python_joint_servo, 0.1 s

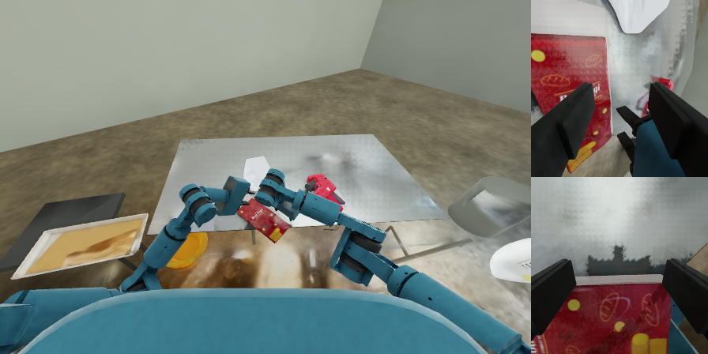R joints 149 -109 22 58 32 -103 -74, 518 -95 39, 21 -19 -96, -67 -74 0, 72. L joints -106 -102 137 -109 2 84 -98, 543 59 113, 53 -47 -71, 53 -47 71, 44. Torso joints 362. Base. Head 0 45. Camera 62 -4 709, 71 -1 -70, 0 -100 1
right.servo_j([2.604, -1.896, 0.392, 1.006, 0.558, -1.805, -1.295])
right.gripper.move(0.072)
left.servo_j([-1.847, -1.782, 2.394, -1.908, 0.032, 1.468, -1.703])
left.gripper.move(0.044)
torso.move(0.362)
base.move(0.000, 0.000, 0.000)
head.move(0.000, 0.786)

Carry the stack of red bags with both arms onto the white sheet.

right.servo_j([2.616, -1.883, 0.421, 1.083, 0.562, -1.851, -1.276])
left.servo_j([-1.828, -1.765, 2.452, -1.934, 0.057, 1.469, -1.762])
head.move(0.000, 0.784)
